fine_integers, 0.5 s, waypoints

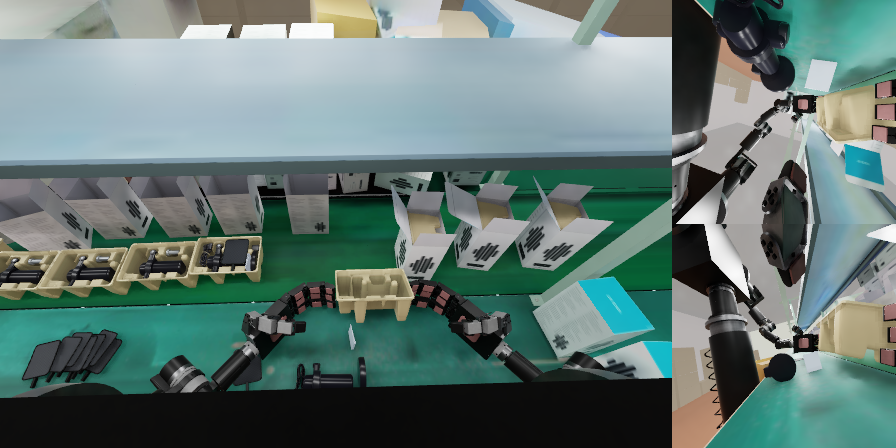R 371 -297 162, 46 54 71, 21 71 -68, 117, tips -39 84 166, 71 205 221, 74 228 192, 63 253 167. L 379 50 161, 38 -54 75, -23 73 64, 117, tips -34 -92 163, 58 -214 208, 57 -235 178, 54 -257 149. Base. Camera 114 -1 938, 61 -2 -79, -3 -100 1
37137,-29742,16205,-6949,3818,-3770,11700,-3863,8425,16598,7150,20452,22123,7370,22767,19237,6341,25331,16666,37948,4965,16064,6627,3022,3582,11731,-3413,-9151,16301,5779,-21384,20776,5686,-23495,17780,5354,-25749,14933,0,0,0

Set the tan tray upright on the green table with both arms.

36126,-30114,15005,-6839,3299,-3954,11697,-3820,8414,16652,7114,20432,22107,7438,22744,19212,6460,25295,16624,36931,4393,14864,6542,2644,3724,11728,-3307,-9205,16289,5782,-21289,20696,5768,-23478,17756,5415,-25697,14884,9,-1,11
